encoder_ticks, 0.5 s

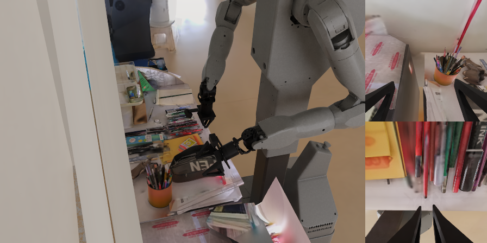R joints -14 -47 71 98 -102 -27 -54, 295 -182 29, 3 1 -100, 2 -100 -1, 17. L joints -29 7 7 -115 8 22 3, 453 298 256, 90 0 -43, 0 -100 0, 89. Torso joints -106. Base. Head -25 62. Camera 814 1452 1469, -19 -75 -64, -97 24 0
1886,1508,2855,3159,883,1739,1433,17,1717,2128,2126,738,2140,2301,2087,89,-106,0,0,2048,1767,2750

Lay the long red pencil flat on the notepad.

1851,1516,2887,3133,869,1742,1447,18,1717,2128,2126,738,2140,2301,2087,89,-106,0,0,2048,1767,2750
